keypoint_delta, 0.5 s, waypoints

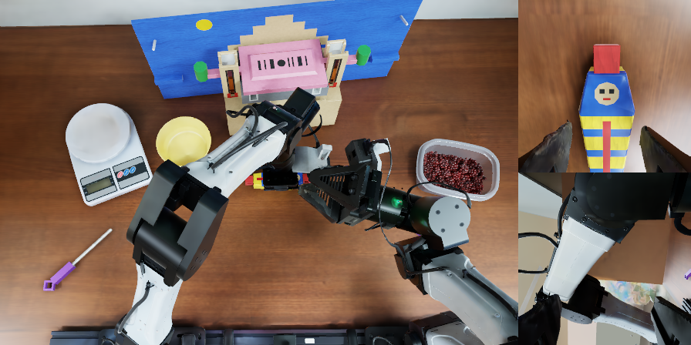R 71 616 207, -96 -16 23, -15 99 4, 60. L 37 857 308, 9 100 0, 4 0 -100, 54. Camera 895, -1 94 35, 100 1 0

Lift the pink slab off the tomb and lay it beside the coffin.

R572467617472605484536581510 L481421515526500509511495517
